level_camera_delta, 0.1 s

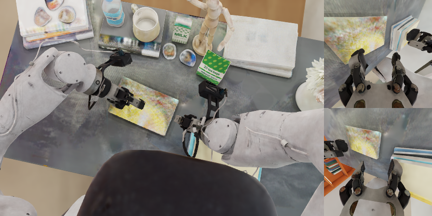R 74 911 99, -37 89 28, 86 44 -26, 71. L -87 923 159, 65 72 -24, 68 -69 -26, 71. Camera 1025, 0 99 15, 100 0 0

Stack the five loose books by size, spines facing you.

R478514510498500500501 L481510514500501501501
